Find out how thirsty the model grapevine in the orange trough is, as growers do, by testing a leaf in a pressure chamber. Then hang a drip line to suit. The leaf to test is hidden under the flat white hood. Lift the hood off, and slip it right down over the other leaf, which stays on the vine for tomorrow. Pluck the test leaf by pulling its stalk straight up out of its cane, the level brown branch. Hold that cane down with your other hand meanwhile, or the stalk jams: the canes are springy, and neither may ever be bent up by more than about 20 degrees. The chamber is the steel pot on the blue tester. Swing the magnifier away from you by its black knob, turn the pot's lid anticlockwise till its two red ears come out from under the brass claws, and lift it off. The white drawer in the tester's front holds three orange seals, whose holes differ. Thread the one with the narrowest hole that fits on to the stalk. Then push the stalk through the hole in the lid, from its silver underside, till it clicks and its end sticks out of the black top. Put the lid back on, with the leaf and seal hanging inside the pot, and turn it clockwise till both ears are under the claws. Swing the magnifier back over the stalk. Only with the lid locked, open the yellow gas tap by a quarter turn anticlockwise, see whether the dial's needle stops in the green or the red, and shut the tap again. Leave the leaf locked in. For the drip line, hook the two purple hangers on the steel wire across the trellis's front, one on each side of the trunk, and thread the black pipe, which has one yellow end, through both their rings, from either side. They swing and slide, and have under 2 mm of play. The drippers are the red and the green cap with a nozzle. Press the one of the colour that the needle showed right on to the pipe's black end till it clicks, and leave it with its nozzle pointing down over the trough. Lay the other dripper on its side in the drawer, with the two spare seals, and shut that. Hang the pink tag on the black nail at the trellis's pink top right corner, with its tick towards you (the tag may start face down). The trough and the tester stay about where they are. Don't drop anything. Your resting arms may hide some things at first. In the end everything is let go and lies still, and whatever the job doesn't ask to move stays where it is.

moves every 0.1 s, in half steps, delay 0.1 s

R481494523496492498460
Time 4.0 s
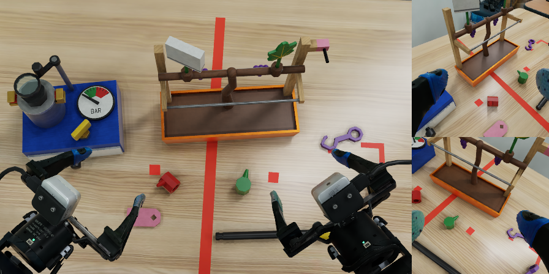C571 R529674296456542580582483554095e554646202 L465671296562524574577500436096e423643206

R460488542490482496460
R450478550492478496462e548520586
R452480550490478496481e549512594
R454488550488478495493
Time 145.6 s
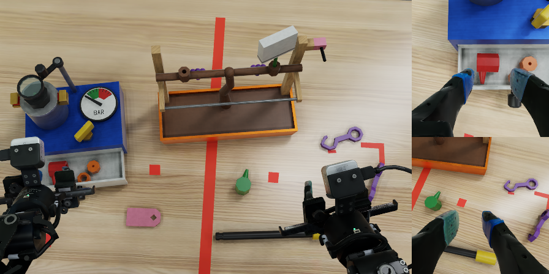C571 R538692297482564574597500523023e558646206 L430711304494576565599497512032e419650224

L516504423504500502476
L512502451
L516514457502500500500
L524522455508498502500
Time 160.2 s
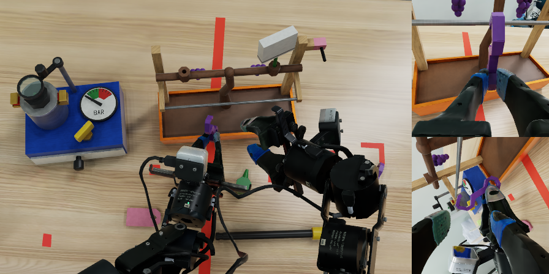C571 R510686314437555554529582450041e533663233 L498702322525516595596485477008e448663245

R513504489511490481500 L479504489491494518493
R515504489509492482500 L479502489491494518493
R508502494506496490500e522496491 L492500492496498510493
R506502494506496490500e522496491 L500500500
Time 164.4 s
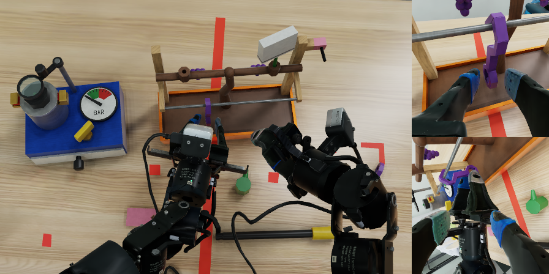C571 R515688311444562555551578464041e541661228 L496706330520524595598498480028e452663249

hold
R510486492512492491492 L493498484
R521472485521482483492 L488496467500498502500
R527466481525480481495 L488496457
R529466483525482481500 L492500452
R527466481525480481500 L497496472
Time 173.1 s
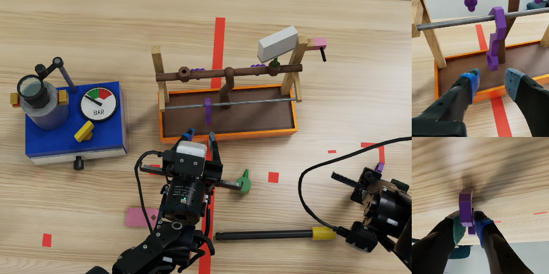C571 R572725306520587546409500541007e573638247 L493704323519524595598499481028e448664241

R504440502500504502494 L453486476484508505500
R502452506 L463486482492506504500
R488472507505512512494 L467484482492504502500
R478480501503520520494 L459484474484506501500e452486464
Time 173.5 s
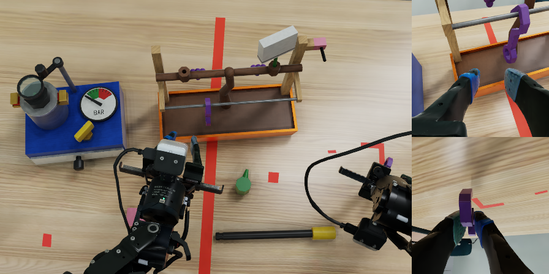C571 R573717306520587545410499543007e576634245 L486702320521532592597500477028e439662238

R472482507505524526494 L463488484490504502500e468490468
R478488505505528526494 L486494495
R472488507505528528494 L504498498
R466490510505528528494 L504500496
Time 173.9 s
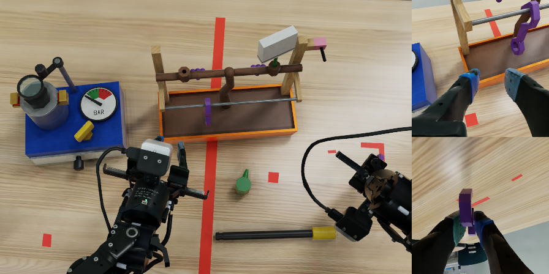C571 R566715307511588545420481557007e576634244 L481701318523537590597501475028e434661234

R469490512505528528494 L502500496
R470490507505528528494
R466490508505528530494
R466490508505528530494 Le509502488
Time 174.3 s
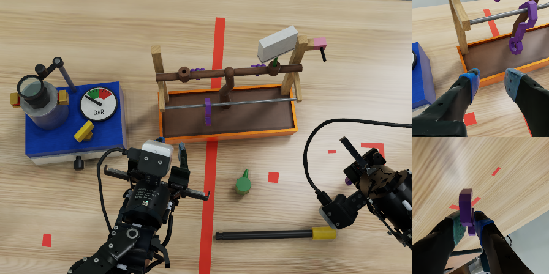C571 R562713309504588547439465571007e576636242 L481701317523537590597500475028e434661234

R468488510505528530494 Le511502487
R468488510505526530494
R468488510505526528494
R468488510505528528494
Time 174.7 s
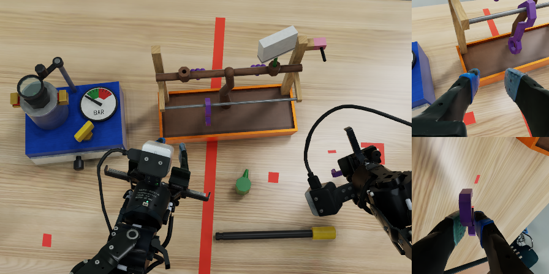C571 R556711310496587550463452580007e575638240 L481701317523537590597500475028e435661233

R468488510507528530494
R470490509505528530494e498504496
R470490507505528530494e498504498
R470490505505526528494
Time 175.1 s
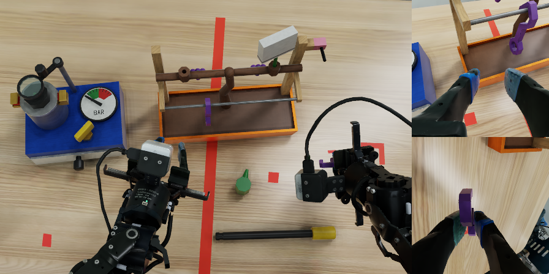C571 R551709312489583555491444582007e574640238 L481701317523537590597500475028e435661232

R468488508505528528494
R468490508503528530494 Le510502492
R468488510505528530494 Le510502492
R472488509505528528494
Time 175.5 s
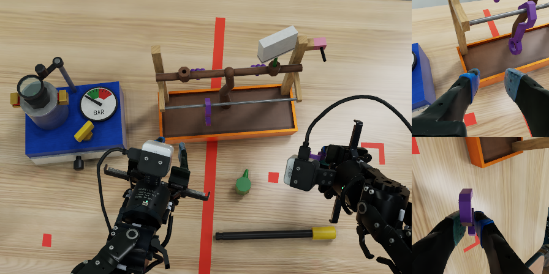C571 R545707314484578561518442579007e572642237 L481701317523537590597500475028e436661232

R468490508503526530494
R470488507505528530494
R472488507505528530494
R470488507503528530494
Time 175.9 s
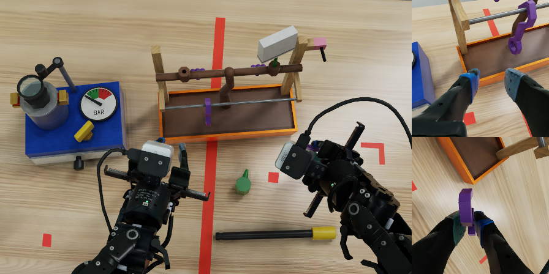C571 R539705315481572567545445571007e569646235 L481701317523537590597500475028e436661231

R472488507505528528494
R470488507505528530494
R470490505503528530494
R472488507503530530494
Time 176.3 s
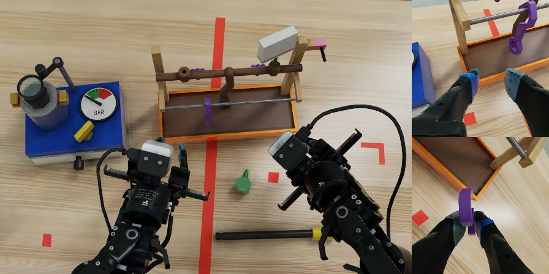C571 R534703317481566573568455558007e565650232 L481701317523537590597500475028e437661231

R472488509505528530494
R472488507505528530494
R472488507505528530494
R472486507505528530494
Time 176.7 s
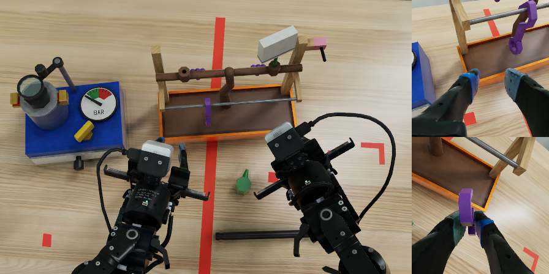C571 R528701319484559579586468541007e558654230 L481701317523537590597500475028e437661231

R474488507505528530494
R474490507503528530494
R474492507503530530494
R476490507505528530494
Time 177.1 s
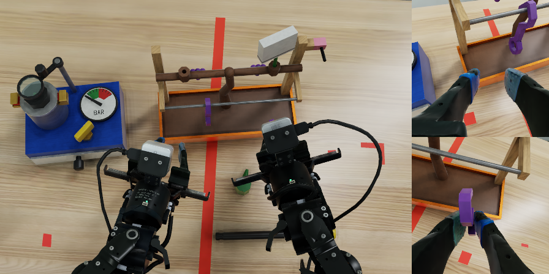C571 R522698320489554584597486522007e551658228 L481701317523537590597500475028e437661231

R486496503503516520494
R498500506498508508494
R503500514498506504494
R497498516500506506494e480506507
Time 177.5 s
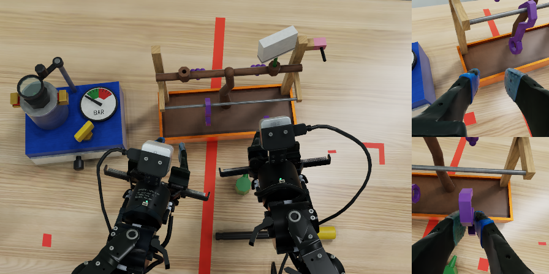C571 R519698321491551585599496512007e546660228 L481701317523537590597500475028e437661231

R499496516502506504494e480506507
R499498514500504504494
R499498516500504504494
R499496514 Le508502494
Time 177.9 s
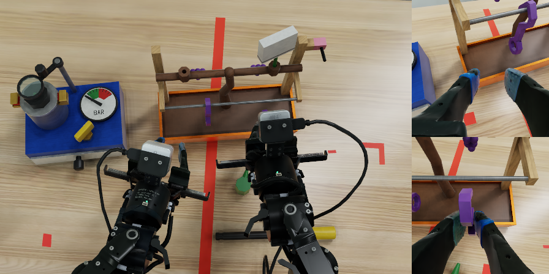C571 R519697324493551586600499509007e543661229 L481701317523537590597500475028e437661231

R500498506 Le508502494
hold
hold
hold
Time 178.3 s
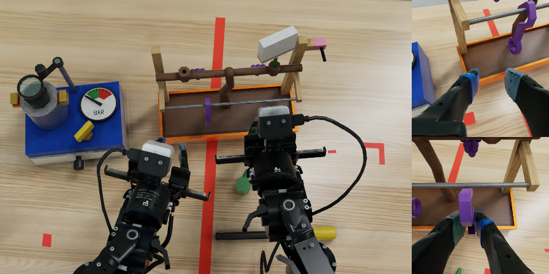C571 R518697325493550586600499509007e542661231 L481701317523537590597500475028e437661231

R500502510
R499502518496502502494
R497502520
R497500518
R497504514
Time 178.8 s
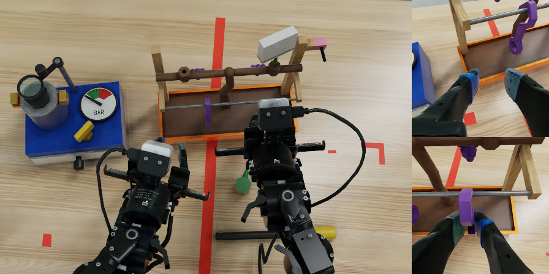C571 R518697328494551586600500507007e541662233 L481701317523537590597500475028e437661231

R497504514
R497506514
R497508514
R497508512
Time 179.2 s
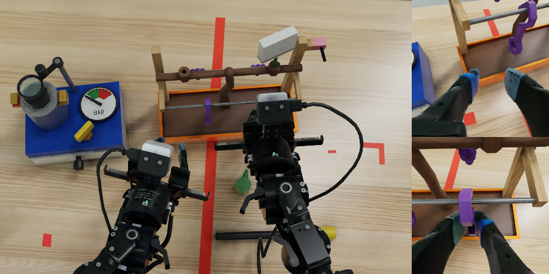C571 R518699331494552585600500507007e540662236 L481701317523537590597500475028e438661230

R496510506502498502494
R496512502
R498514500
R498506500500500500522
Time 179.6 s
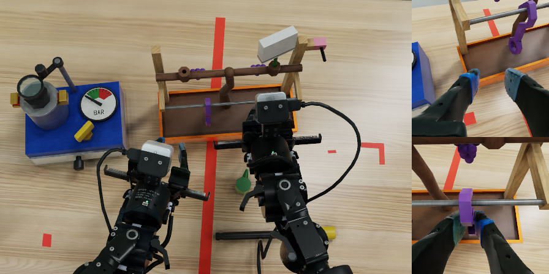C571 R518701332493551586600500508007e539662237 L481701317523537590597500475028e438661230

R498502500500500500522e508498506
R498500500500500500516e510498506
hold
hold
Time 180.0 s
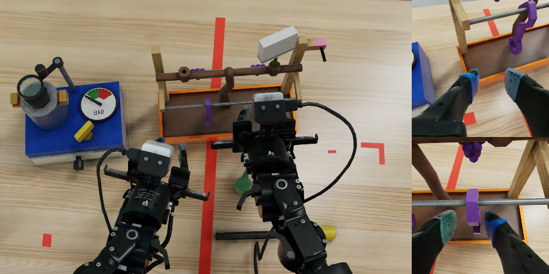C571 R517701332493551586600502508028e540662238 L481701317523537590597500475028e437661230

hold
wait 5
R503490480 L509508486496516504500
R504480460498498500500 L519516471492530510500
R513478441496496500500 L518518467493534512500
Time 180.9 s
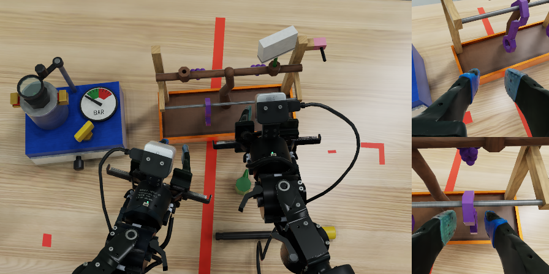C571 R518699331493551586600501508028e542661236 L483702315529539587595500468028e436661231

R525478437494494500500 L522516467492536510500
R535482436492492498500 L521512473494532510500
R539484440492492498500 L517512475496528510500
R532488448492492498500 L515506483498524506500
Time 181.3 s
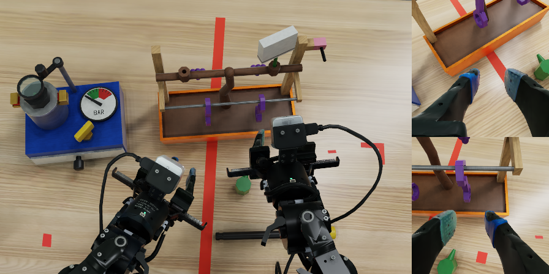C571 R523696318489555583599500512028e550658226 L487706308545547576585504447028e430659232

R534488448490492498500 L513508483496522508500
R537486442490492498500 L515508481494524508500
R536488448492492498500 L515506483496524506500
R533490446492490498500 L511508483496522508500
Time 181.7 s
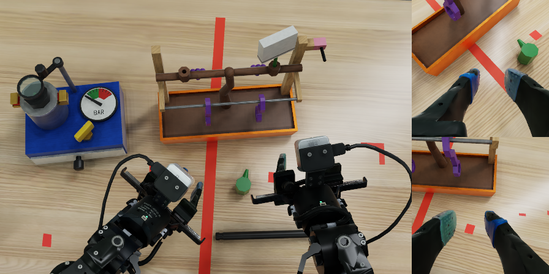C571 R530694307486560579598501518028e559651217 L490708303555553565574505433028e428658234

R537486442492490498500 L513514479496524510500
R534488448492492496500 L511512481496522508500
R517492473496496498500 L513512479494526508500
R504496494 L513518473492532510500
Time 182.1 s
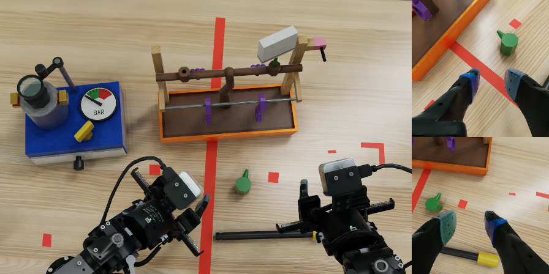C571 R537692298482565574597500523028e566643211 L494710298562558553562506421028e426657236

L519518471493534512500
L519518471495534512500
L521516473494534510500
L519520471492534510500
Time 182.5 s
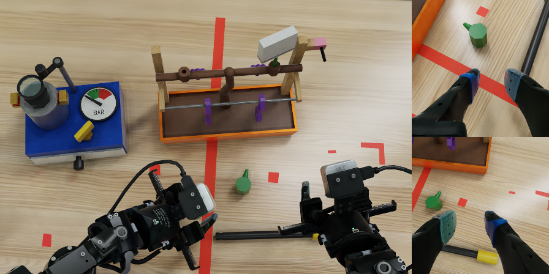C571 R537692297482565574597500523028e566642210 L498714291568565533540505408028e426657241

L509512488496520508500
L510508490498518506500
L511510483496522506500
L511510483494520506500
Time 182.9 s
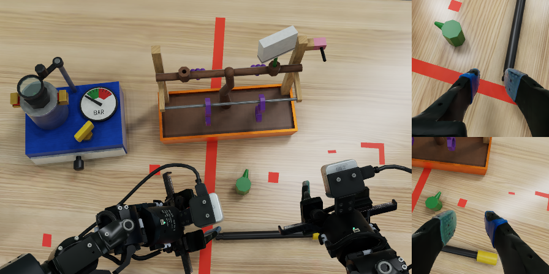C571 R537691297482565574597500523028e566642210 L500717286569570518523503403028e427657245

L506506496498510504500
L506506498500510504500
L506506492498512504500
L508506492498512504500
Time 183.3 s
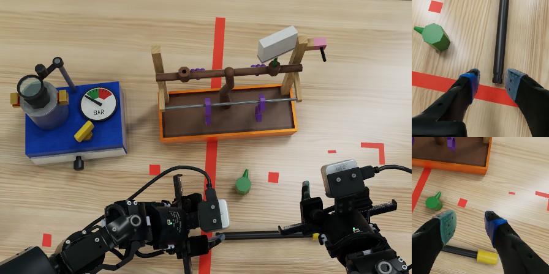C571 R537691297482565574597500523028e566642210 L502718283569572510513501401028e428657248

L506508494498512504500
L506506494498512504500e501494528
L504506496498510504500e499492530
L500504502500506504500
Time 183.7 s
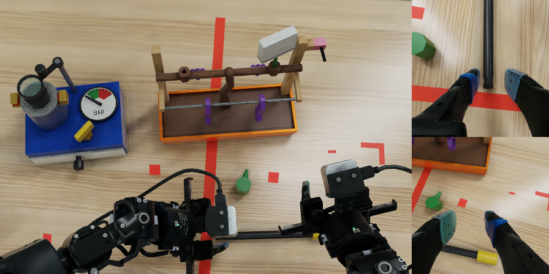C571 R537691297482565574597500523028e566642210 L504719280568574502504498400028e429657250

L496502506
L496500504
L498500504
L498500504
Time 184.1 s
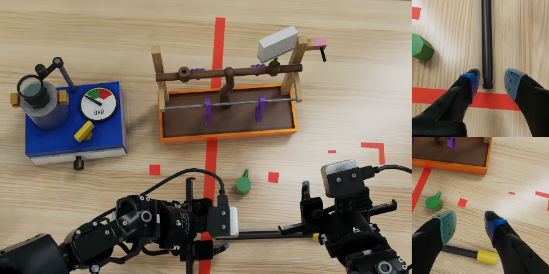C571 R537691297482565574597500523028e566642210 L504720280567575501503498400028e430657252

L498500504
L498500504
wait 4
L514516503
L528532505502498500500
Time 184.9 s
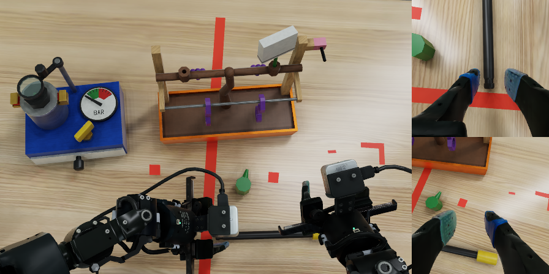C571 R537691297482565574597500523028e566642210 L504720281566575501503498400028e430657253

L534532502
L526528499
L510518502500500500472
L504506502500500500472
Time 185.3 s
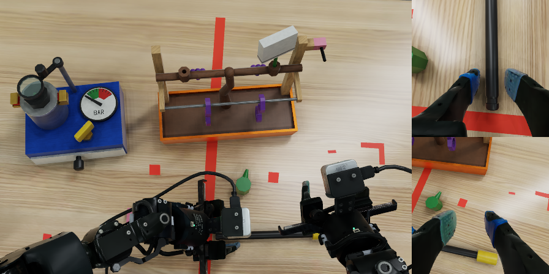C571 R537691297482565574597500523028e566642210 L509726281567574502504499400021e436659254

L500500502502500500487
L500500500502500502487
L500500500502500502487
R502500508499508512508 L496474504
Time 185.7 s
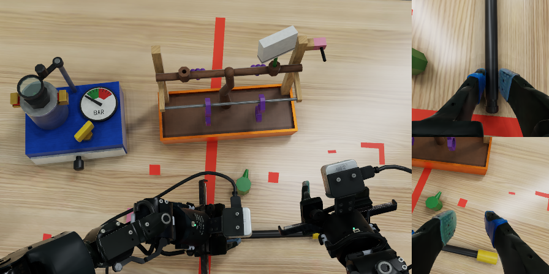C571 R537691297482565574597500523028e566642210 L509726282567574502504499400014e436659254

R503500516495518526508 L494448506500498500490
R509502520495522528505 L499442528501490488490
R507500522497520528500 L502452546503484482490
R507500520495520528500 L499466556503476478490e486492509
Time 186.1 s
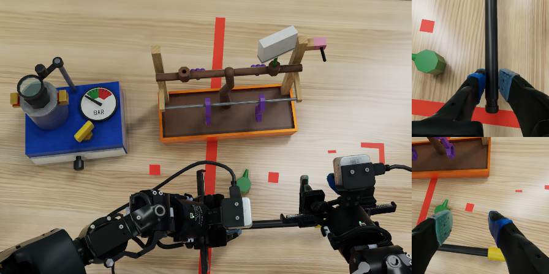C571 R537691299479563574598518513036e564644210 L509718285568573506508500400014e434658254

R507500522495520528500 L495474562503472476490e490494508
R507500522497520528500 L489476565503472478490
R509502520495522528500 L489472559501472478490
R509502518495520526500 L493468554503472478490
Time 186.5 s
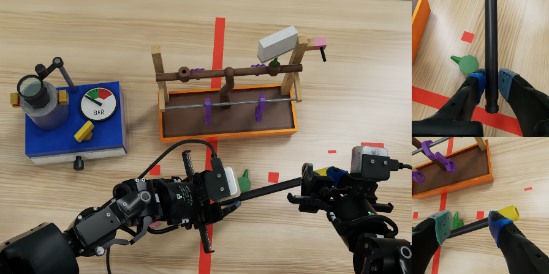C571 R538691303475561576592539498036e560648211 L509713297577561520526499404014e432657254

R507500518497518522500 L496472544503476480490
R507502514497514518500 L497480530501482484490
R507502516495516522500 L499490512500490492490
R507502518495518526500 L500496502
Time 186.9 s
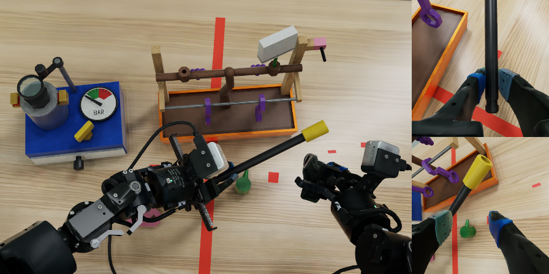C571 R538691306474558577583554487036e557651212 L507708306579551533540498408014e432657254

R507500520495520528500
R507502520493522528500
R505502514497514516500
R505502512497510516500e470518507
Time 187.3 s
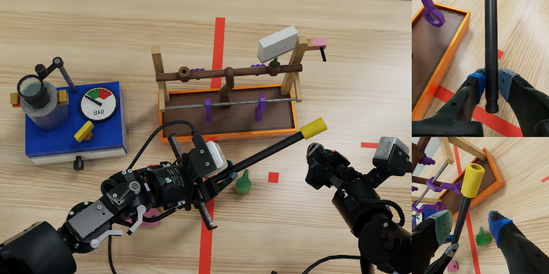C571 R539691309473556578569568476036e553654214 L507708306579551534541498409014e432657254

R505502514497514522500e462522510
R505498514499514518500
R503500512497514518500
R505502514495516522500
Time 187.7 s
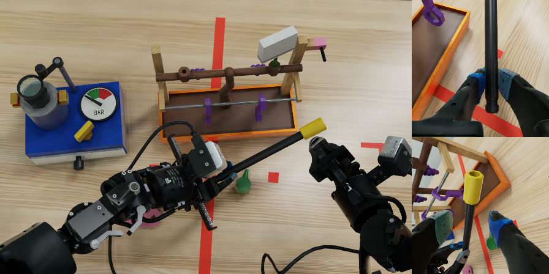C571 R539690311472553580558576469036e548657216 L507708306579551534541497409014e432657253

R505502514495512520500e461518518
R504502508498506508500e467514512
R502500504
hold
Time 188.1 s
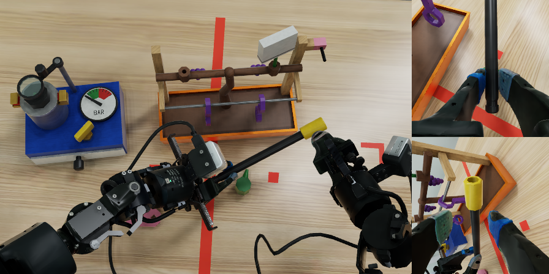C571 R540690313472552581547581464036e543659218 L507708306579551534541497409014e432657253

hold
hold
R499510512498500500500
R495516520
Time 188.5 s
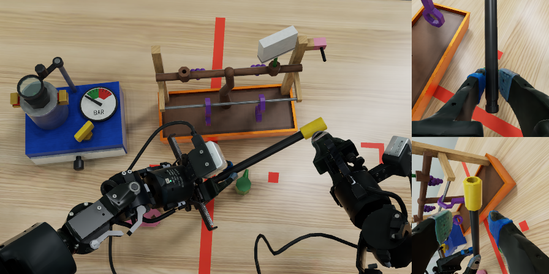C571 R540691314472552581547581464036e542659218 L507708306579551534541497409014e432657253

R491516524
R489514519e481510523
R491510514e481508519
R495508514
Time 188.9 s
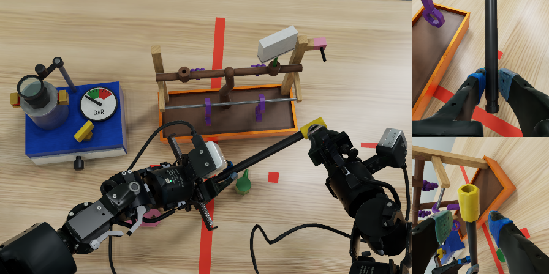C571 R539694317472553580547580464036e541661223 L507708306579551534541497409014e432657253

R499508514
R495508512500500502500
R493508512
R492504508
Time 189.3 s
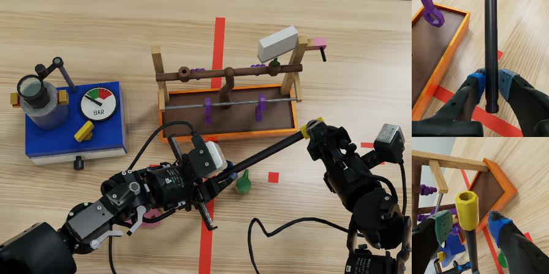C571 R539695320473553581546581463036e540661225 L507708306579551534541497409014e432657253

R494502504500500500464
R498502502500500500464
R498502500498500500479
R498502500498500500479
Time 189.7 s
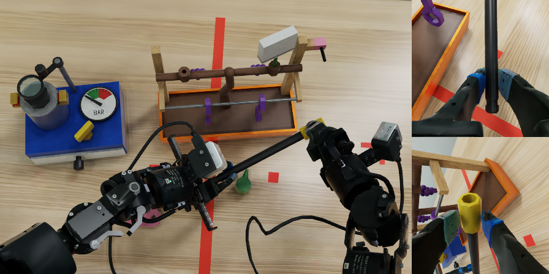C571 R538695321472552581546581464022e539662226 L507708306579551534541497409014e432657253

R498502500498500500479
hold
hold
hold
hold
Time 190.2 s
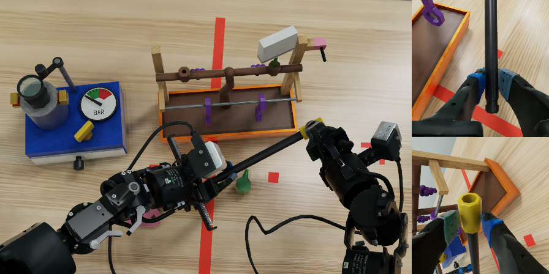C571 R538695321472552580546581463022e539662226 L507708306579551534541497409014e432657253

L500500502500500500514
L500500500500500500514
L498502500500500500511
hold
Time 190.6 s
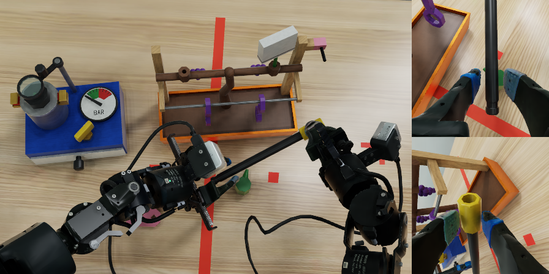C571 R538696321472553580546581463022e539662226 L507707306580550534541497409026e431657253

hold
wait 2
L478488493
L457476486500496502500
R530504509502506506490 L466480496500486502540
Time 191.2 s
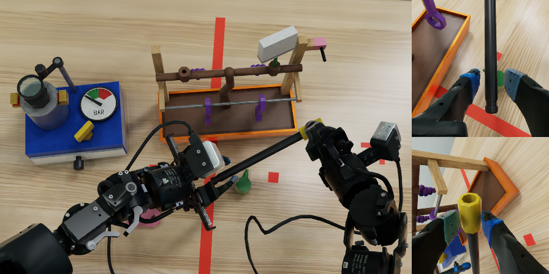C571 R538696321472553580546581463022e540662226 L505705306579550535542497409027e430657252

R557510517501512512490 L492486504500482496540
R575514522501518514490 L504488508500482494536
R551506516500512508490 L502494504500488496517
R547510516500510510490e496502532 L504496508500486496506
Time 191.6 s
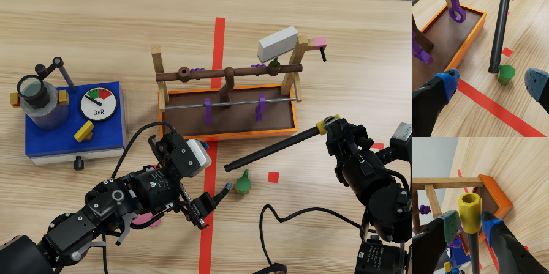C571 R546698323474550583537584460022e541662231 L501703307575550544552498415074e427656249

R557514523501514516490e496500546 L505496518500478496500
R571516527501520516490 L507494518502476496500
R563520527501516518490 L505496518502474496500
R566522531501516518490 L503498518500474496500
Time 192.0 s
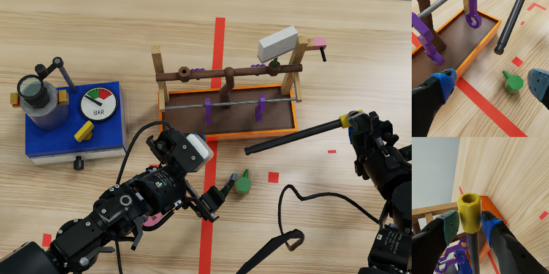C571 R557701328477548585525587458022e542661239 L501702311568547556565497424077e429658247

R570520533501518518490e521478571 L503500518500476496500
R562522533501520518490e526468577 L503498522500470496500
R554522533501520520490 L503498524500468496500
R537516522499512512490 L505500514500480498500
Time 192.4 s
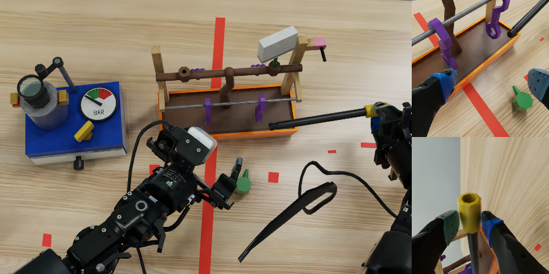C571 R570706334482544588510590457022e548657251 L502701316556544570579496439077e435660245

R502508508498506508490 L501502518500476498500
R472510501498504506490 L499500526502466496500
R476508499 L505500514500478496500
R490502500 L503500512500482498500
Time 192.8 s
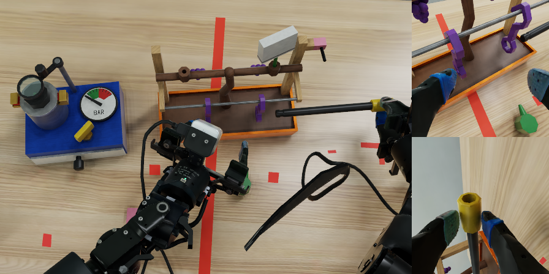C571 R570707336484544588505590456022e550653256 L503700321544542580589494455077e442662244

R504496502 L499500518502478498500
R508496502 L501498518502478498500
R508496502 L505498512500486498500
R508496500 L501498512500488498500
